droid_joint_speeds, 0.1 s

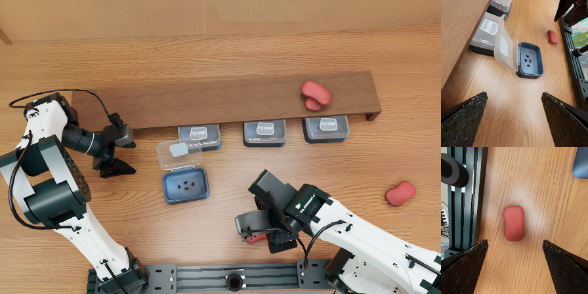R joints 49 71 41 -54 -10 -54, 118 -80 78, -4 19 -98, 98 22 0, 82. L joints 24 121 85 -85 39 109, 303 268 94, -12 -73 -67, -94 -14 32, 81. Camera 20 36 903, 35 -1 -94, -3 -100 -1

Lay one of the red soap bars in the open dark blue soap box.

[0.07, 0.32, -0.28, 0.58, -0.02, 0.08, 0.08, 0.00, 0.00, 0.00, 0.00, 0.00, 0.00, 0.11]
